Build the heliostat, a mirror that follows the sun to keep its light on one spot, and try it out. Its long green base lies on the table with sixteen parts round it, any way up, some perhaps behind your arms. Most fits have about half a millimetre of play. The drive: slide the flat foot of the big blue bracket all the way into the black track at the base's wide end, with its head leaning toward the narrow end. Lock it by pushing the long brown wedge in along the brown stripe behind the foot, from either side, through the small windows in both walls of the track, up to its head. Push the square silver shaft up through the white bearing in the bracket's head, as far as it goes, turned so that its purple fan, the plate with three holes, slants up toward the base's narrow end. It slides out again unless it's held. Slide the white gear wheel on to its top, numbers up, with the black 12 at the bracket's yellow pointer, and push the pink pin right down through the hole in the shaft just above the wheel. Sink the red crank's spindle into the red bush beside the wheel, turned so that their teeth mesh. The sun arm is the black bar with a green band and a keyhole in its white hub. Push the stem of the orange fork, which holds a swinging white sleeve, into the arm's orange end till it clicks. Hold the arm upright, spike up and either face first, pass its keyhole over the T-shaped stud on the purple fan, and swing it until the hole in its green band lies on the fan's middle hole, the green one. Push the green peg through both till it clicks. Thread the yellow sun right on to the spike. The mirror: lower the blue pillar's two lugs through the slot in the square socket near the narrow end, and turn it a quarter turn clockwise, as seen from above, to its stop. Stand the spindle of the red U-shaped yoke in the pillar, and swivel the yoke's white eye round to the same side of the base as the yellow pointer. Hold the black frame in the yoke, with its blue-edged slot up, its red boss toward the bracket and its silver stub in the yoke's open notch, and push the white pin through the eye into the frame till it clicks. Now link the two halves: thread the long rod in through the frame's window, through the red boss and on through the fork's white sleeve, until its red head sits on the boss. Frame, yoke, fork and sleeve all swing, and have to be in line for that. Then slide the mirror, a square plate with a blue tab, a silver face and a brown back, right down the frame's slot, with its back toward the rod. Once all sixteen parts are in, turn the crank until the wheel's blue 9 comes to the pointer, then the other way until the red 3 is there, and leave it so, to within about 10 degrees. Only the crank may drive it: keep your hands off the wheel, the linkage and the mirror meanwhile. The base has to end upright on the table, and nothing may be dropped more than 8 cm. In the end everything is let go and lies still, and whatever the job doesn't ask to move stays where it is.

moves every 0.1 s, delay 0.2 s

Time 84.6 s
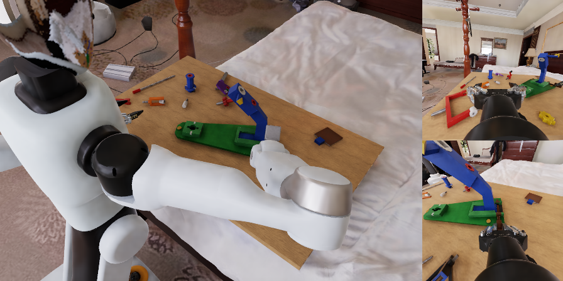C544 R550720458515571568598500478018e544616330 L431700506571514569571491430101e319665389

R500498505
R500498505
R500498507
R500498506
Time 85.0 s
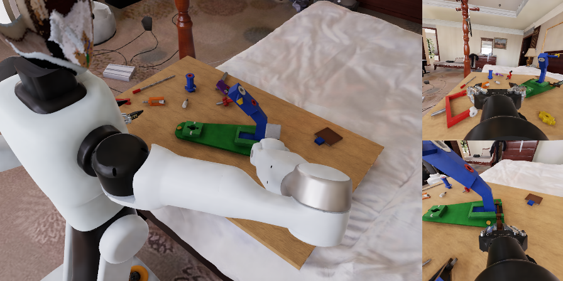C544 R550720460516572568598500478018e544616332 L431700506571514569571491430101e319665389

R500498506
R500498507
R500498506
R500498507502500500490
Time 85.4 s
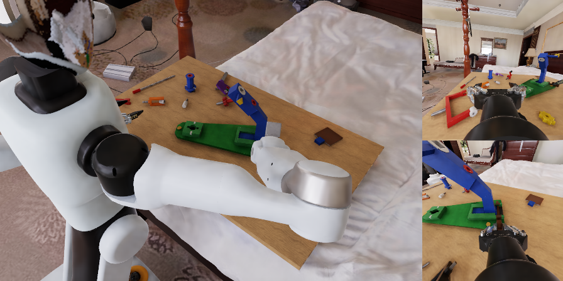C544 R551720462515572568598500478018e545616334 L431700506571514569571491430101e319665389

R501498508
R500498506
R500498506
R500498508
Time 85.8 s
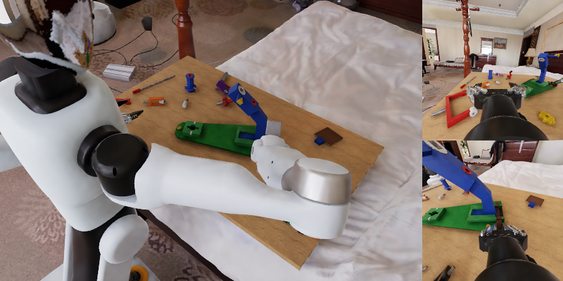C544 R551720464516571569597500478018e545617335 L431700506571514569571491430101e319665389

R500498506
R500497506
R500497508
R500497507
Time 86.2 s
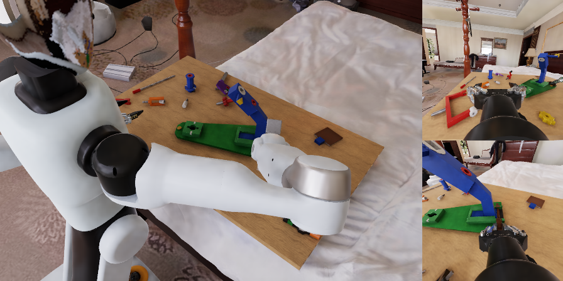C544 R552720466516571569597500478018e546617337 L431700506571514569571491430101e319665389

R500497504
R499497503
R499497503
R499497503
